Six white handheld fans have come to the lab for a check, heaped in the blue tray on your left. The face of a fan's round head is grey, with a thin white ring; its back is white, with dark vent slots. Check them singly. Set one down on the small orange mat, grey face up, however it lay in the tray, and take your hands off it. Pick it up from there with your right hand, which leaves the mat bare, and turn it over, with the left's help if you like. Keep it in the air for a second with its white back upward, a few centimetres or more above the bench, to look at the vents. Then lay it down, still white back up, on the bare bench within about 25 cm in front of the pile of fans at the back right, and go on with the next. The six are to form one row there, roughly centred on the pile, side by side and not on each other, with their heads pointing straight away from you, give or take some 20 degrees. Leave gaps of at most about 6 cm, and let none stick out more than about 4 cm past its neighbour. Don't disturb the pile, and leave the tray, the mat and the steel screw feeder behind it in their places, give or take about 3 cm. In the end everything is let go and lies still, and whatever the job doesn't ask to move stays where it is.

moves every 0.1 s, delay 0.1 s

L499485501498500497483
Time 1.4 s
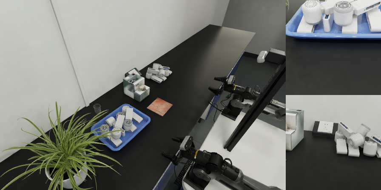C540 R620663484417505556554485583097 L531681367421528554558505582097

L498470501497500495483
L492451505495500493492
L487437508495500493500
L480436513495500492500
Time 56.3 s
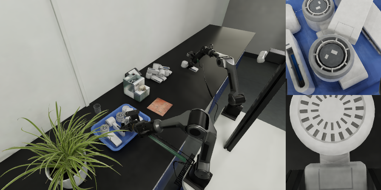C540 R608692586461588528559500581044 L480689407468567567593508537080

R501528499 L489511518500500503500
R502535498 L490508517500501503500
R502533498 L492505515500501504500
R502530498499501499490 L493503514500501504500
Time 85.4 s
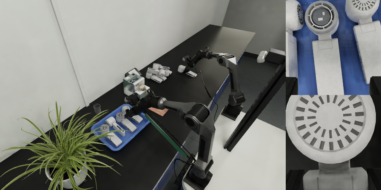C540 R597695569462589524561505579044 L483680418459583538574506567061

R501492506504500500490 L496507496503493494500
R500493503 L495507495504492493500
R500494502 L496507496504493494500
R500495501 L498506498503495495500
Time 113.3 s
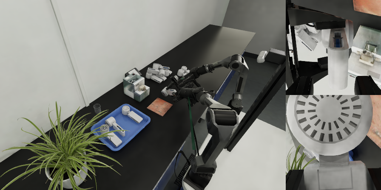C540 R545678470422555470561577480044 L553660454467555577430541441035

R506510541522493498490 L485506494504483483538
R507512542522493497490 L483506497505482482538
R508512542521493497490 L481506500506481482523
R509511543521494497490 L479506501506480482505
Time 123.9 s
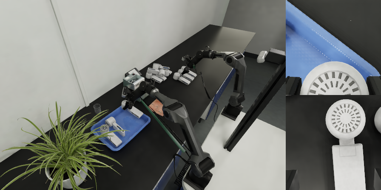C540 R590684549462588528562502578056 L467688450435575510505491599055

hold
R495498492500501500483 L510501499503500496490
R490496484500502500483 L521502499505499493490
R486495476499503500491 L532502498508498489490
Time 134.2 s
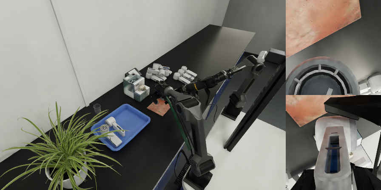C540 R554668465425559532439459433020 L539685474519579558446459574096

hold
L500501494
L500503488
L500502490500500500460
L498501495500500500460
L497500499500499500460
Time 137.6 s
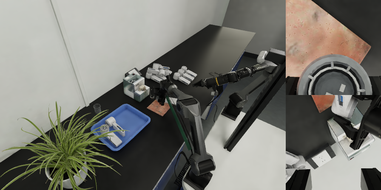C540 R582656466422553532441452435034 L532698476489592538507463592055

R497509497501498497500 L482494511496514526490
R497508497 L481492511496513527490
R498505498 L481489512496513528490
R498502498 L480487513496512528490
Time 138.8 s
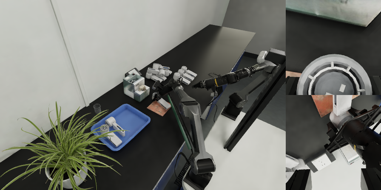C540 R582658465422555531441454434034 L524701485450579535547491588055

L492489506502504509490
L492490506502504509490
L492491505502504509490
L492492505502504509490
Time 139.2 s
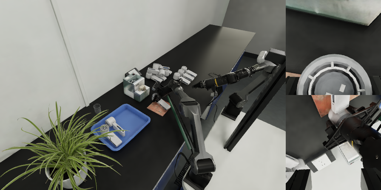C540 R582658465422555531441454434034 L523704485449579535547491588055

L493490505501505509521
L493489505501505508521
L493488505501505508517
L493489504501504508500
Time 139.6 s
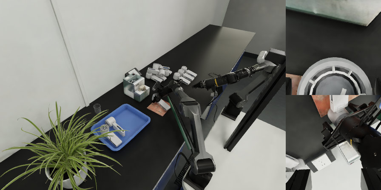C540 R582658465422555531441454434034 L523704486449578536547490587074

L492489503500504508500
L492489503500504508500
L494490502500504507500
L495492502500503505500
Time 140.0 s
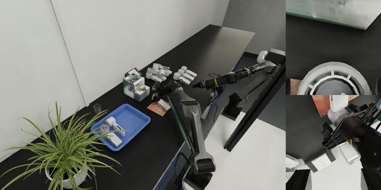C540 R582658465422555531441454434034 L522703486446576538550492586074

L498493501500502503500
L499494501
L500496501
L500498500
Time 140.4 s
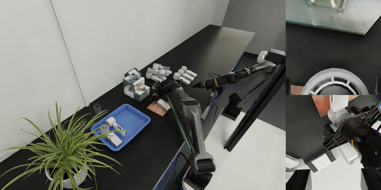C540 R582658465422555531441454434034 L521702486446575538551493586074

hold
hold
hold
hold
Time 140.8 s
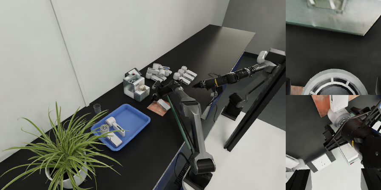C540 R582658465422555531441454434034 L521701486446575538551493586074

hold
R500501500 L506493495
R499501500501500501500 L513486491
R497501500497503502535 L517476487502498500500
R495502500493506502535 L520470485504498499500
R495502501493506502521 L515477487503498498500
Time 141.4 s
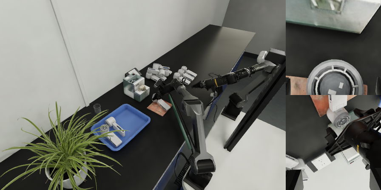C540 R581659465423555532439451438068 L527691483445573541552491585074

R494499501493506502500 L512476487505498497500
R494498501492507503500 L510474486507498497500
R494498501492507503500 L509476487507497496500
R493498501489509504500 L511472488509498496464
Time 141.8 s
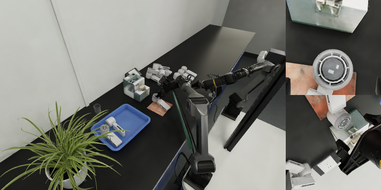C540 R579659464424556532437446444069 L530682479446572544550484585074

R492498502488511504500 L512471486509499496464
R493498503488511504500 L512476487509499496479
R493499504487512504500 L511476486509499495500
R493500505487513504500 L512476484510499495500
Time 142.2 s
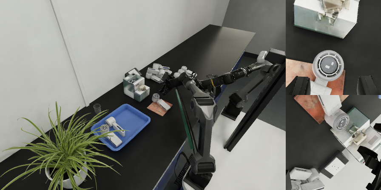C540 R576659464425557532434438457069 L533669474448568552548473584040

R494500505488512504500 L511480485509499495500
R494499505487513504500 L512480484510499494500
R493499506486514504500 L513480483510500494500
R494499506488513504500 L511486486508500495500
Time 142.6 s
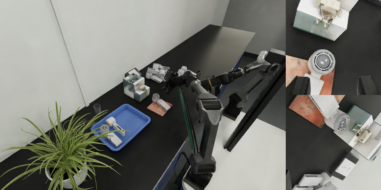C540 R573660464426559533433430477069 L537656466451563560545459580040

R494500506486514504500 L512487485508500494500
R493500506485516505500 L513487482509501494500
R492500507483518506500 L513488480509501493500
R491500507482519506500 L514489480510501493500
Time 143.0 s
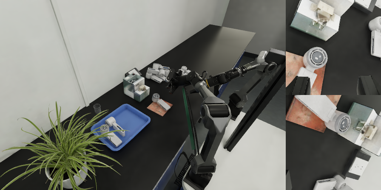C540 R570662464428561534434425495069 L540647459453558566542449575040

R491500507482519507500 L514492481509501493500
R491500506482520507500 L515495482509501492500
R491501506482520507500 L514497481509502492500
R491500507482520507500 L514499481509502492500
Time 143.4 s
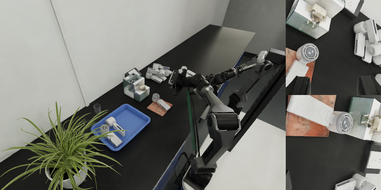C540 R566664465431564535439423521069 L544639449456552573538437568040

R491500507483520507500 L515501481509502492500
R492500507483520507500 L515503482508502492500
R492500507483520508500 L513506487506503492500
R492499507483520508500 L512509492505503493500
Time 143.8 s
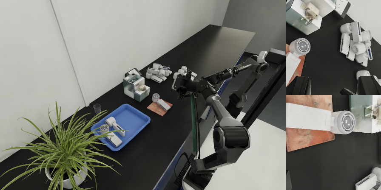C540 R562667465435566536450426546069 L548633438460545580534426558040

R492499507483520508500 L509514502502502495500
R492499506483520508500 L507517510499502496500
R492499506483521508500 L505518515497502497500
R492499507483521508500 L504519516496502498500
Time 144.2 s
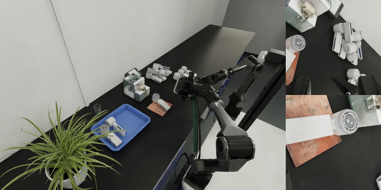C540 R559670465437569536465434566069 L549632434461542582532423555040

R492499507483521509500 L504519516496502498500
R492499507484521509500 L504519516496502498500
R492498507484521509500 L504517514497502498500
R492498507484521509500 L503513510498501498500
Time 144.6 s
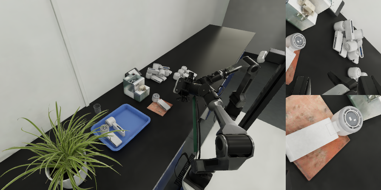C540 R555674465441571537485445582069 L550634437462544582532424556040

R492497507484521509500 L502507505
R492497507485522509500 L500504502
R492497507485522510500
R493497507485522510500
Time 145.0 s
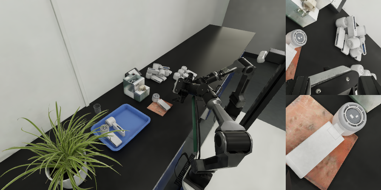C540 R551678465444574538506458591069 L550636438463545582533424556040

R493497507485522510500
R492496507485522510500
R492496508485522510500
R493495508486522510500
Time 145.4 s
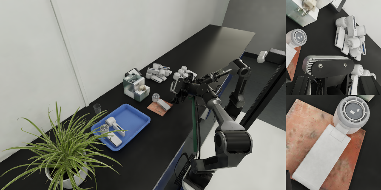C540 R547684465447576538531476592069 L550636438463545582532424556040

R493495508486522510500
R493495508486522510500
R493495508486523510500
R493494508487523510500
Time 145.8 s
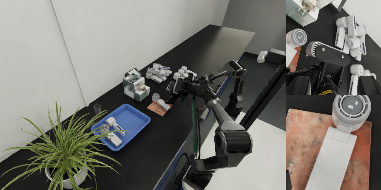C540 R543688465450578538549490586069 L550636438463545581532424556040

R494493508488522510500
R495491508489519510500
R497488507492515508500
R498486507494513507500
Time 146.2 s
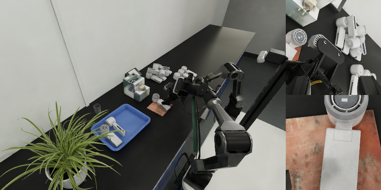C540 R541693466452579538565503576069 L550636438463545581532424556040

R498485507494512507500
R499484507495511507500
R499484507495511507500
R499484507495512507500
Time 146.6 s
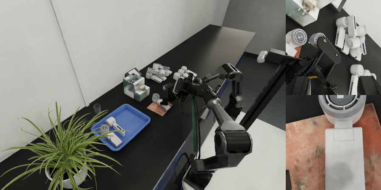C540 R539695465453580538572509569069 L550636438463545581532424556040

R499483507496511507500
R501481507497508506500
R502479507499506505500
R502477507500504504500
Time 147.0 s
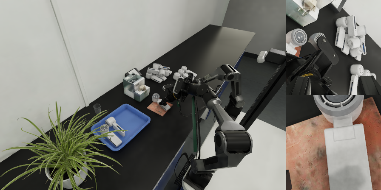C540 R538697465454580538576514564069 L550636438463545581532424556040

R503477507500504504500
R503477507500503504500
R503477507500503504500
R503479505500503504500
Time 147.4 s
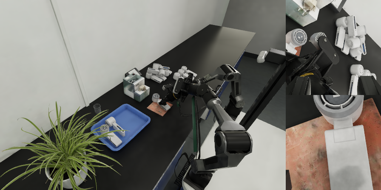C540 R538695466453580538577515563069 L550636438463545581532424556040

R502484503500502503500
R501492501
R501497501
hold
